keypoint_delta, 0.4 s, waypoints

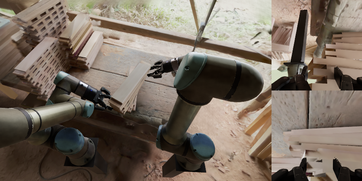R 99 793 690, -81 57 15, -19 0 -98, 56. L -129 790 440, 81 57 -15, 18 0 98, 55. Camera 939, 1 83 56, 100 -1 0

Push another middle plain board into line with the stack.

R500499501499501495501501503 L500500500499501496501500505
